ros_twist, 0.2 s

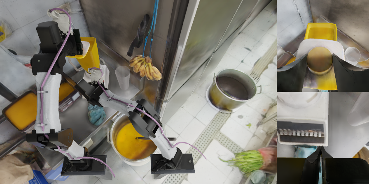R 378 163 137, 80 2 -59, 2 -100 0, 1. L 434 225 438, 93 -4 -37, -5 -100 0, 51. Camera -130 -43 963, 51 -1 -86, -2 -100 0

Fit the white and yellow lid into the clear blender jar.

right_twist: {linear: {x: -0.003, y: -0.001, z: 0.004}, angular: {x: 0.02, y: -0.03, z: 0.02}}
right_gripper: {position: 0.001}
left_twist: {linear: {x: 0.000, y: 0.000, z: -0.002}, angular: {x: 0.00, y: 0.00, z: 0.00}}
left_gripper: {position: 0.010}
